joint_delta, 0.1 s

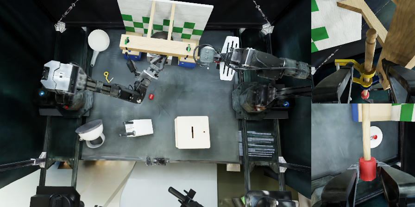R joints -10 -25 16 -19 87 -6, 115 -220 291, 36 12 -92, 93 -10 35, 24. L joints -5 17 27 -57 -85 -45, 142 -8 277, 79 -53 32, -31 10 95, 41. Camera -200 22 1029, 18 1 -98, 2 -100 -1

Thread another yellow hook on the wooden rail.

R500500500500500500476 L455487543466461493501
